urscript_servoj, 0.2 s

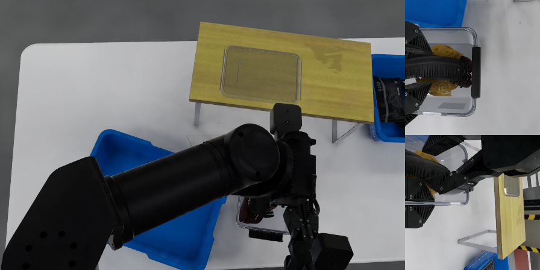R joints -1 -14 49 -120 -41 28 -73, 406 -19 128, 81 -8 -57, -13 -99 -5, 4. L joints -88 30 -104 -90 163 31 70, 433 43 126, -1 1 -100, -11 -99 -1, 46. Camera 294 210 869, 33 -4 -94, 0 -100 4
servoj([-0.0169, -0.2362, 0.8546, -2.0958, -0.7173, 0.4852, -1.2676]) # right
rq_move(245) # right
servoj([-1.5407, 0.5179, -1.8131, -1.5710, 2.8379, 0.5325, 1.2275]) # left
rq_move(146) # left

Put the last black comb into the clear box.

rq_move(255) # right
servoj([-1.5932, 0.5393, -1.7858, -1.6119, 2.9000, 0.5315, 1.2811]) # left
rq_move(143) # left
